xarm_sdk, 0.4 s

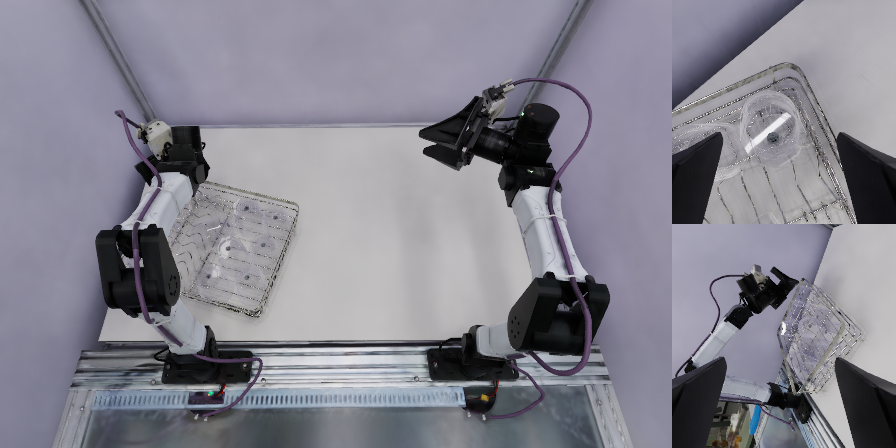R 363 -181 370, 55 83 -7, 31 -29 -91, 90. L 429 415 175, 53 66 -53, 75 -66 -7, 90. Camera -177 5 960, 51 0 -86, -1 -100 -1
right.set_servo_cartesian([363.0, -181.4, 370.0, -94.7, -24.7, -31.2])
right.set_gripper_position(850)
left.set_servo_cartesian([428.6, 414.6, 174.7, -172.8, -57.4, 42.8])
left.set_gripper_position(850)

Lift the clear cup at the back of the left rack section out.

left.set_servo_cartesian([428.0, 419.2, 174.7, -170.7, -58.1, 42.2])
